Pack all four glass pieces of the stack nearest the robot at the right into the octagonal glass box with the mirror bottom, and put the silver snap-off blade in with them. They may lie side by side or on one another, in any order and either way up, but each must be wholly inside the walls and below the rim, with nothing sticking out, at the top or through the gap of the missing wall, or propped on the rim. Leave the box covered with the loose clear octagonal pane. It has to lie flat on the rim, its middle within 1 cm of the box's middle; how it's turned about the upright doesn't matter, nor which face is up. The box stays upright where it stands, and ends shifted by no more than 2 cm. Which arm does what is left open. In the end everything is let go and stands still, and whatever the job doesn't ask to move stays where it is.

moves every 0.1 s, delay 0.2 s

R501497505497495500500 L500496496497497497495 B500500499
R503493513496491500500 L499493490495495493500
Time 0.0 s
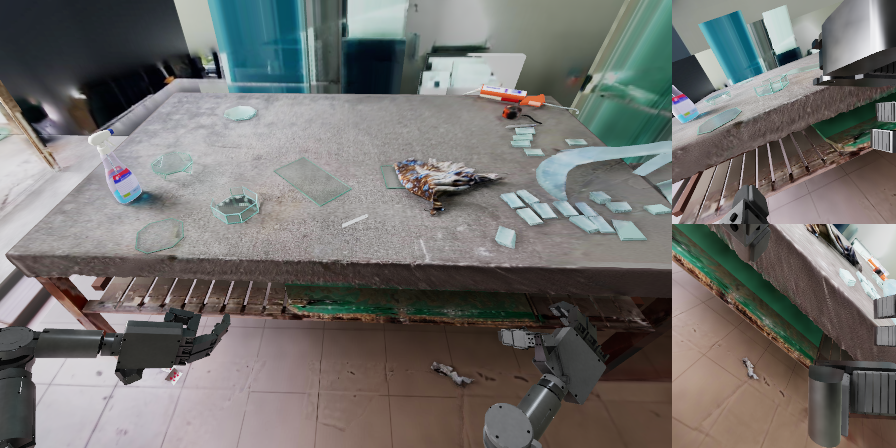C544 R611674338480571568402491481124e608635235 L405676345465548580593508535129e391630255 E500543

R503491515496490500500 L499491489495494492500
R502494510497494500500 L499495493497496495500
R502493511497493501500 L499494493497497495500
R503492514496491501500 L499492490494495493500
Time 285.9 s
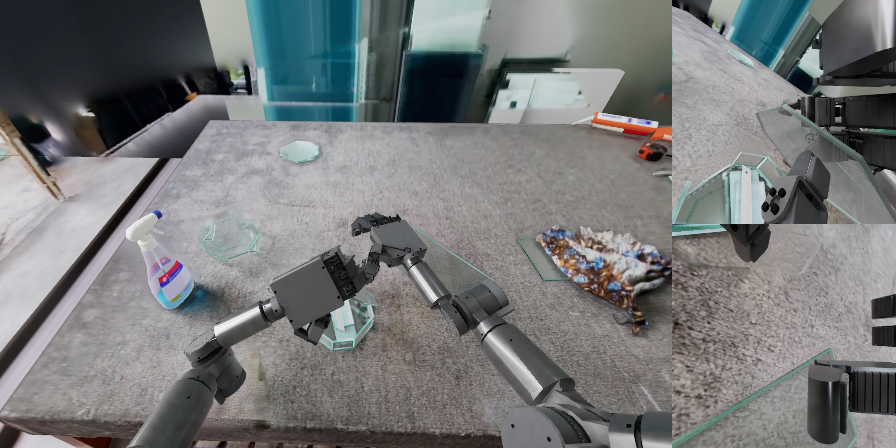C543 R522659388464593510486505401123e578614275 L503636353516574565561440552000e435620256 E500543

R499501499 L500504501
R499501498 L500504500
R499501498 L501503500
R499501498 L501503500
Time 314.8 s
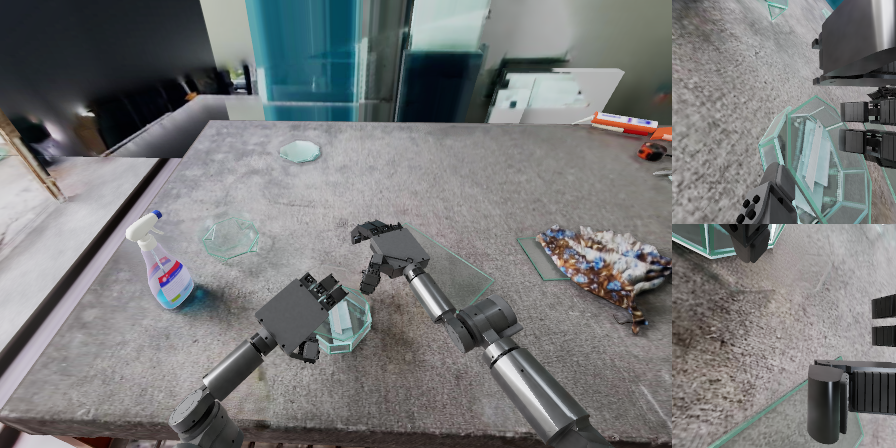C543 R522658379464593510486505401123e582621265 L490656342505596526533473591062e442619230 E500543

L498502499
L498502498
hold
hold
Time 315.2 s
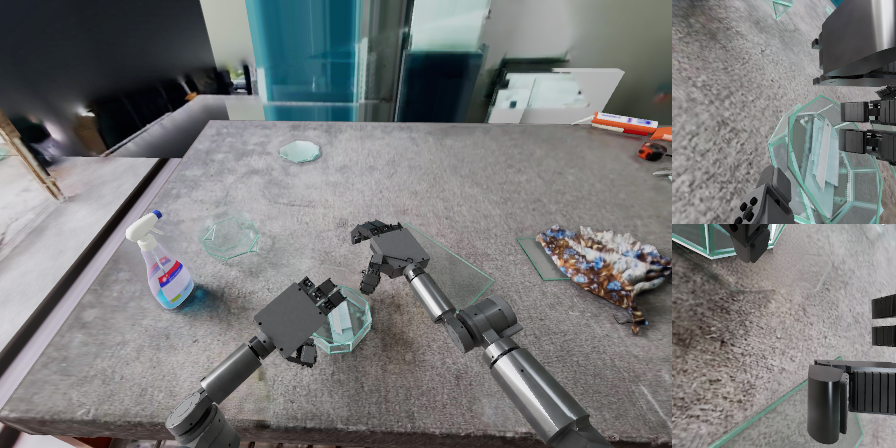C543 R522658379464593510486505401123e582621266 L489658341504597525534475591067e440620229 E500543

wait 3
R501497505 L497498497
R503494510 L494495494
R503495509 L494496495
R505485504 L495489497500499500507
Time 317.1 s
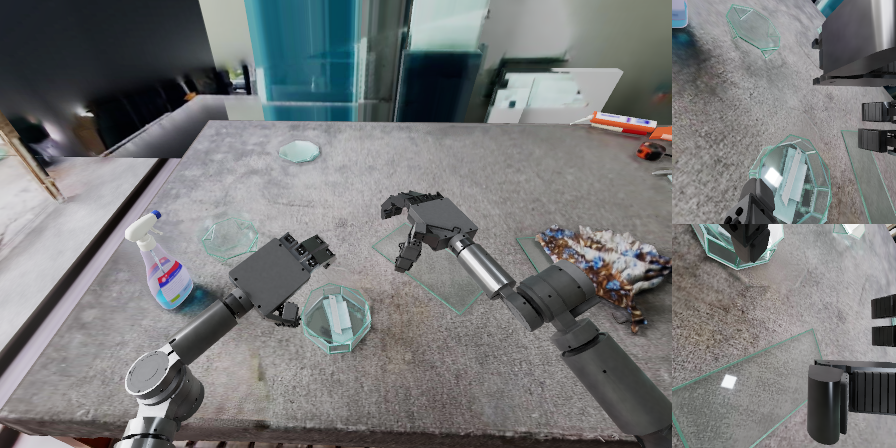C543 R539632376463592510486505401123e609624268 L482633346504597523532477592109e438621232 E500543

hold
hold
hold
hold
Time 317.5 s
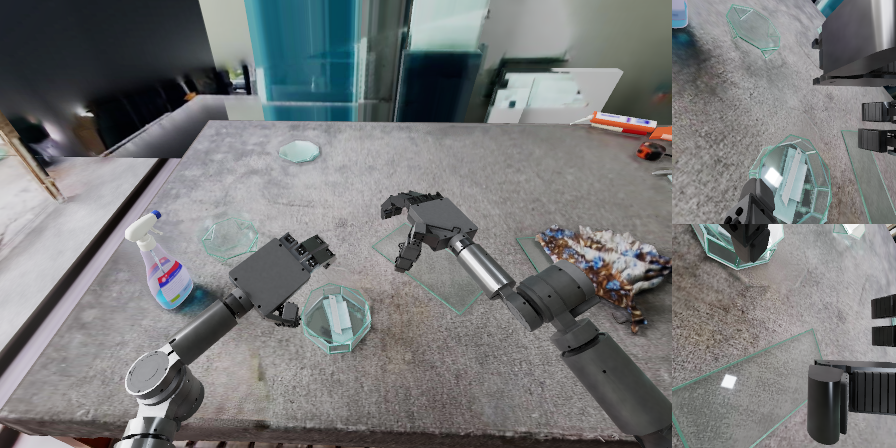C543 R539632376463593510486505401123e608624268 L482633346504597523532477592109e438621232 E500543

hold
hold
hold
hold
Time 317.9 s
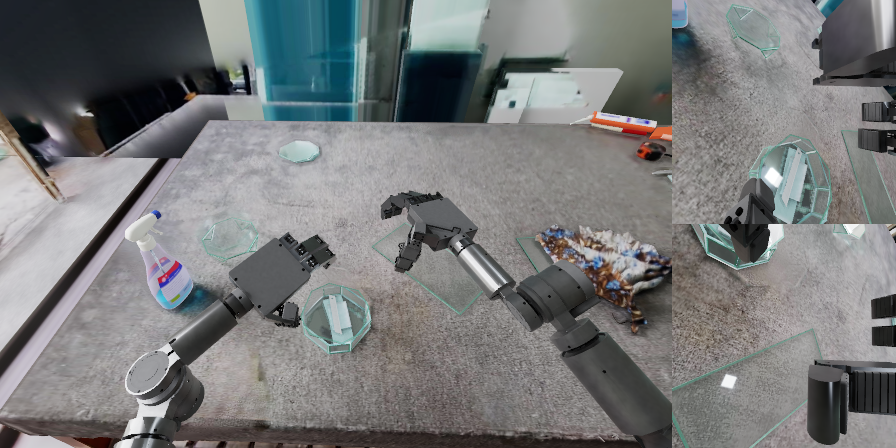C543 R539632376463593510486505401123e608624268 L482633346504597523532477592109e438621232 E500543

hold
hold
hold
hold
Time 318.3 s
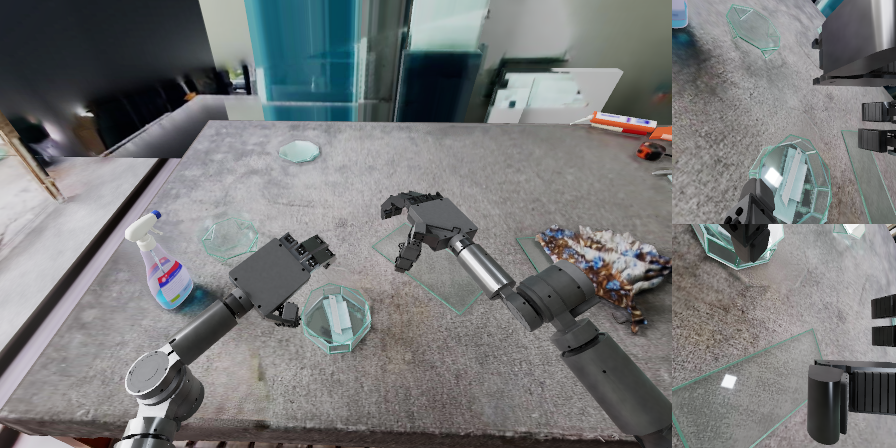C543 R539632376463593510486505401123e608624268 L482633346504597523532477592109e438621232 E500543

done
